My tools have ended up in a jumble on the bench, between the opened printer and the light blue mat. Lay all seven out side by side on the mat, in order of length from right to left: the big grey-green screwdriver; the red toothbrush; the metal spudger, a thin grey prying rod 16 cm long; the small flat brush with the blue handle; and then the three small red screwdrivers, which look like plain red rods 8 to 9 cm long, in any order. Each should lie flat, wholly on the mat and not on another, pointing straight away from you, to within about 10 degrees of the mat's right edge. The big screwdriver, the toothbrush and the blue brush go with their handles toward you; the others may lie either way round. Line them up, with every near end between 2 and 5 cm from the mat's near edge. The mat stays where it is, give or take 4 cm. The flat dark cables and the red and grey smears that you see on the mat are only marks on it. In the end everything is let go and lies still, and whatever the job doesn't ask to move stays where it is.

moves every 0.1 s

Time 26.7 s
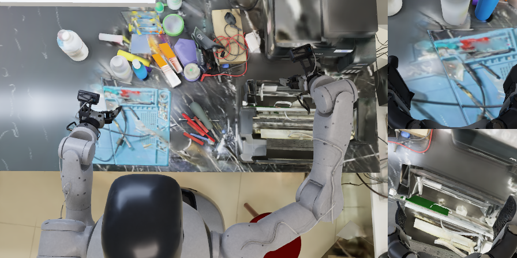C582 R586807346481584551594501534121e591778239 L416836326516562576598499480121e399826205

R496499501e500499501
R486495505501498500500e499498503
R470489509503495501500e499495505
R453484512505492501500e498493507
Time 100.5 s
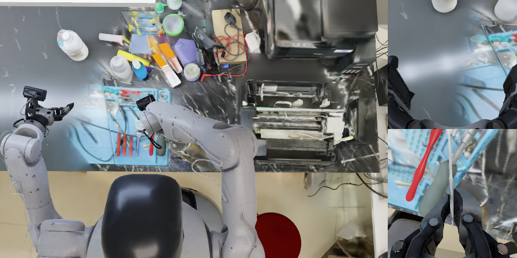C582 R469855303500600500590500544004e523742276 L374828328516563576598499480121e377819208

R474498492500518501496
R473498491500518501496
R473499492500518500496
R473500491500518500496
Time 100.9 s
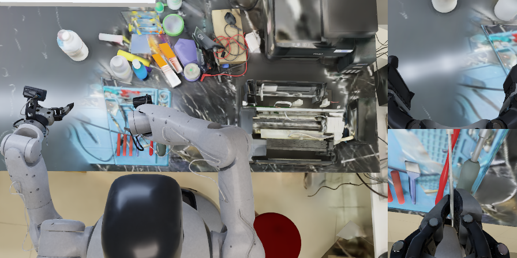C582 R459854301501600500599499517004e519746277 L374828328516563576598499480121e377819208

R473507491500518501496
R475513491499516501496e482516499
R485510493499509501497e482503497
R495512499501502499497
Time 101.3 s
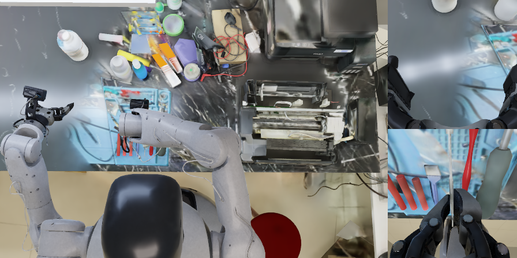C582 R451858298499600499600501499004e514751277 L374828328516563576598499480121e377819208

R499515502501501499496
R498516499
R498513498500501500496e488500497
R498510499e487497496
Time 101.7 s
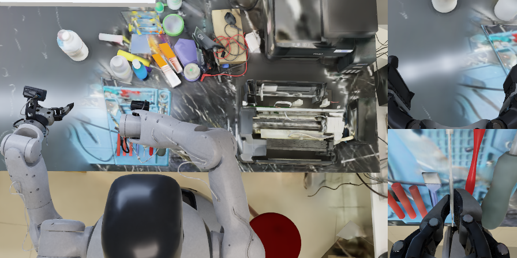C582 R451863297499600499600501497004e511754276 L374828328516563576598499480121e377819208

R501507503
R500507502
R500508501
R500507500
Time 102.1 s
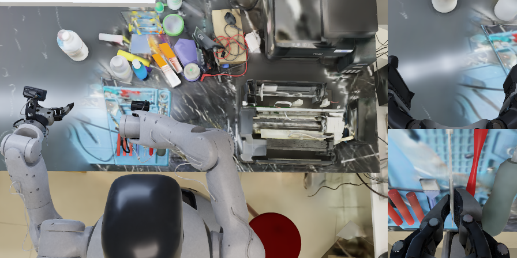C582 R451866298500600500600500497004e509754276 L374828328516563576598499480121e377819208

R500507500e494500498
R499505500e493499498
R500502502501500499514
R500500502500500500507
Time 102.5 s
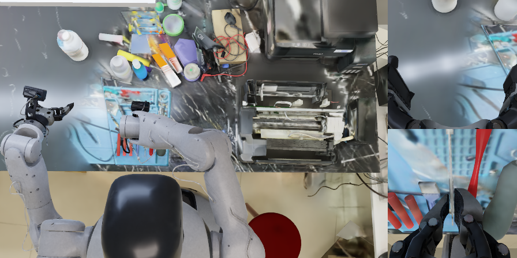C582 R451867297500600500600500497009e508755275 L374828328516563576598499480121e377819208

hold
hold
hold
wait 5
R500483499
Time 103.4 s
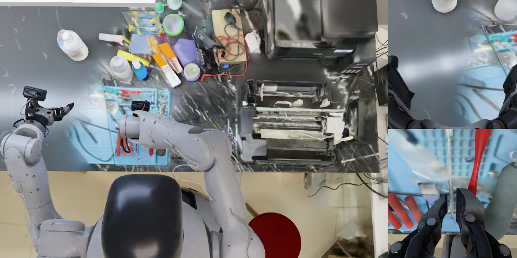C582 R451866298500600500600500497011e508753275 L374828328516563576598499480121e377819208

R501466499
R510453501
R520449501
R533453501501501500540
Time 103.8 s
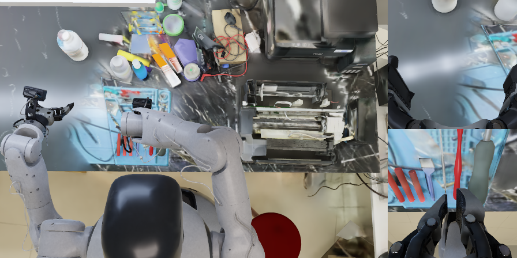C582 R456849297500600499600500498017e515739274 L374828328516563576598499480121e377819208

R541459500501501500540e528448486
R546462500501501500540e526447480
R549461502501500499527
R547462500500501500515
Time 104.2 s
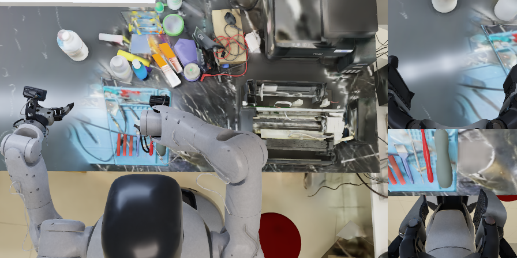C582 R474834296500600499600500498066e527721267 L374828328516563576598499480121e377819208

R546462500501501500505
R545463499e527462468
R545463499e524464465
R542466500
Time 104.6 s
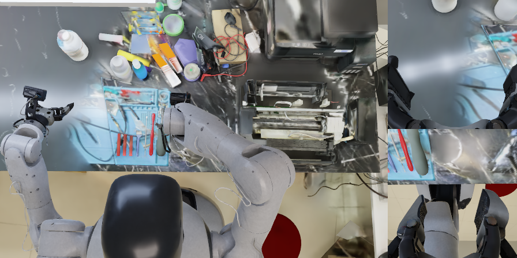C582 R492820295500600500600500498069e538708256 L374828328516563576598499480121e377819208

R536470500
R519483500
R506494501
hold
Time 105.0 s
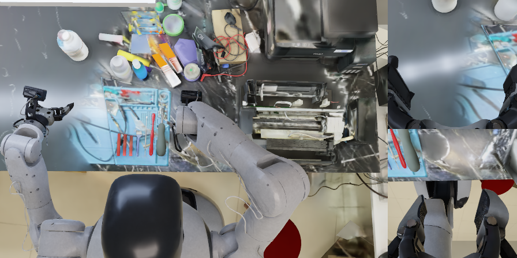C582 R499814295500600501600500497069e544704251 L374828328516563576598499480121e377819208

hold
hold
hold
hold
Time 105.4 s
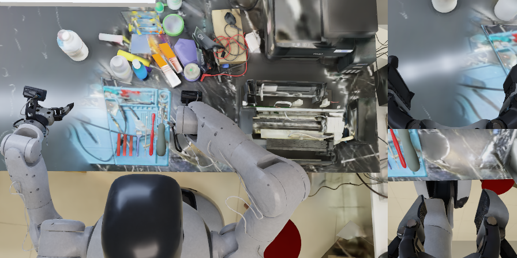C582 R499814295500600500600500497069e544704251 L374828328516563576598499480121e377819208

hold
hold
hold
hold
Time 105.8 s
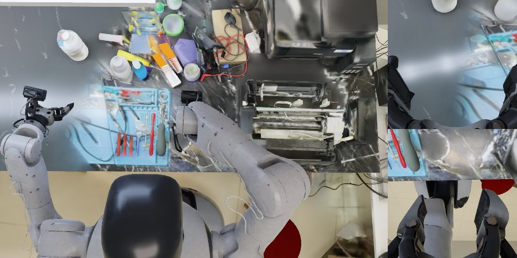C582 R499814295500600500600500497069e544704250 L374828328516563576598499480121e377819208

hold
hold
hold
hold
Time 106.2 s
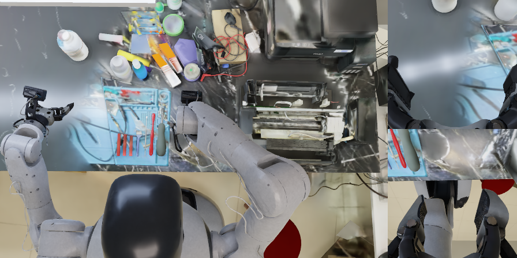C582 R499814295500600500600500497069e544704250 L374828328516563576598499480121e377819208

done
